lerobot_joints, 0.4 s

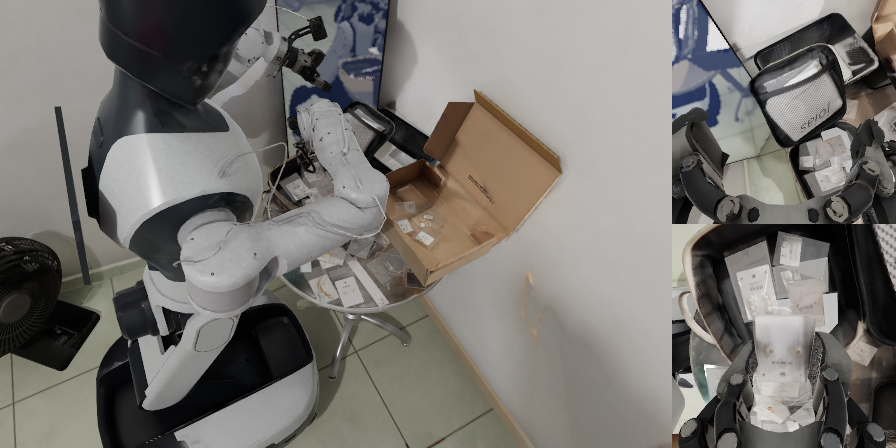R joints -1 -99 -10 -72 -7 -1 61, 342 205 137, 3 35 -94, 100 -9 0, 52. L joints 81 -51 -111 -125 36 -3 -75, 456 348 320, 79 -21 -58, -26 -97 1, 120. Camera 13 -621 1032, 26 54 -80, 90 -44 0
{"right_j1.pos": -0.8, "right_j2.pos": -98.7, "right_j3.pos": -10.3, "right_j4.pos": -72.2, "right_j5.pos": -6.8, "right_j6.pos": -1.4, "right_j7.pos": 61.4, "right_grip.pos": 43, "left_j1.pos": 81.1, "left_j2.pos": -51.0, "left_j3.pos": -111.5, "left_j4.pos": -125.4, "left_j5.pos": 35.6, "left_j6.pos": -3.3, "left_j7.pos": -74.7, "left_grip.pos": 100}

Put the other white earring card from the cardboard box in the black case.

{"right_j1.pos": -5.5, "right_j2.pos": -106.3, "right_j3.pos": -13.8, "right_j4.pos": -65.1, "right_j5.pos": -8.5, "right_j6.pos": 1.1, "right_j7.pos": 60.3, "right_grip.pos": 33, "left_j1.pos": 81.1, "left_j2.pos": -51.0, "left_j3.pos": -111.5, "left_j4.pos": -125.4, "left_j5.pos": 35.6, "left_j6.pos": -3.3, "left_j7.pos": -74.7, "left_grip.pos": 100}
